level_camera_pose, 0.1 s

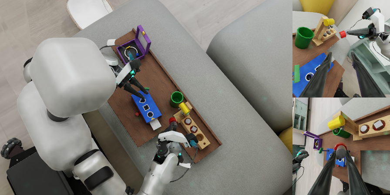R 98 948 192, 23 58 78, 45 65 -61, 17. L -11 929 313, 78 21 -59, -34 -65 -68, 37. Camera 1145, 0 95 30, 100 0 0
R525737298523558578545565439017 L497732328578521441466435432037

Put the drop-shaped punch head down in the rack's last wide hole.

R534740296532571563550544425000 L497731329570537439460450423037
